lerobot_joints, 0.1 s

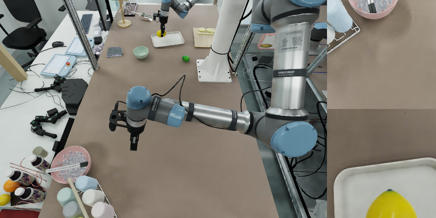R joints 44 -90 103 -55 116 55, 445 -419 69, 14 13 -98, 11 -99 -12, 61. L joints -91 -88 -102 -97 -134 -13, 514 780 287, 18 1 -98, 3 -100 -1, 88. Camera 365 1116 1010, 3 -57 -82, -100 -4 -1
{"right_j1.pos": 44.2, "right_j2.pos": -90.0, "right_j3.pos": 103.1, "right_j4.pos": -55.1, "right_j5.pos": 116.3, "right_j6.pos": 55.2, "right_grip.pos": 70, "left_j1.pos": -90.8, "left_j2.pos": -87.6, "left_j3.pos": -101.5, "left_j4.pos": -96.9, "left_j5.pos": -134.3, "left_j6.pos": -13.2, "left_grip.pos": 100}

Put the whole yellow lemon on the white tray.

{"right_j1.pos": 44.2, "right_j2.pos": -90.1, "right_j3.pos": 103.0, "right_j4.pos": -55.0, "right_j5.pos": 116.4, "right_j6.pos": 55.1, "right_grip.pos": 41, "left_j1.pos": -90.8, "left_j2.pos": -87.6, "left_j3.pos": -101.5, "left_j4.pos": -96.9, "left_j5.pos": -134.3, "left_j6.pos": -13.2, "left_grip.pos": 100}
